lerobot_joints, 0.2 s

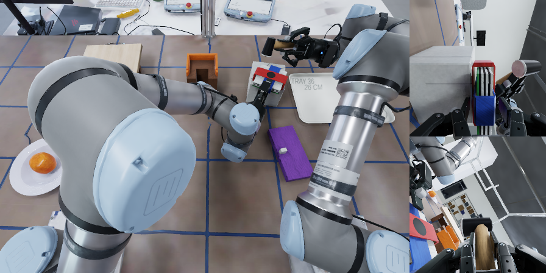R joints 68 -30 48 8 -33 92, 658 -250 226, -14 96 24, 45 -15 88, 25. L joints -133 -129 -95 -135 -104 90, 552 -214 132, 89 -46 0, 0 0 100, 47. Camera 4 -2 725, 49 2 -87, 2 -100 -1
{"right_j1.pos": 68.3, "right_j2.pos": -29.6, "right_j3.pos": 48.0, "right_j4.pos": 7.6, "right_j5.pos": -33.4, "right_j6.pos": 92.1, "right_grip.pos": 31, "left_j1.pos": -132.5, "left_j2.pos": -129.1, "left_j3.pos": -95.5, "left_j4.pos": -135.4, "left_j5.pos": -104.0, "left_j6.pos": 89.8, "left_grip.pos": 57}

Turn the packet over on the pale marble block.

{"right_j1.pos": 68.0, "right_j2.pos": -29.1, "right_j3.pos": 47.5, "right_j4.pos": 5.9, "right_j5.pos": -35.8, "right_j6.pos": 90.5, "right_grip.pos": 0, "left_j1.pos": -132.5, "left_j2.pos": -129.1, "left_j3.pos": -95.5, "left_j4.pos": -135.4, "left_j5.pos": -104.0, "left_j6.pos": 89.8, "left_grip.pos": 57}
